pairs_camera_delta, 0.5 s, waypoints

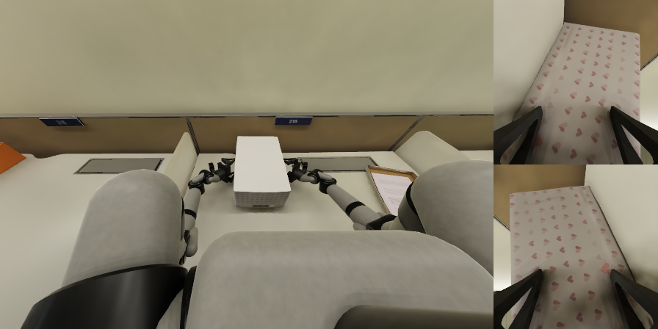R 198 10 777, -65 -38 66, 2 86 51, 85. L -70 10 776, 62 -39 68, 2 -86 -50, 84. Base. Camera 642, 0 -69 -72

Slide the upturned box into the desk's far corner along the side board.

R: position x=+10 y=-10 z=-10 rotation rx=+6.0 ry=-4.2 rz=-10.6 grip=+1 | L: position x=-11 y=-30 z=-34 rotation rx=+5.1 ry=+4.0 rz=+9.1
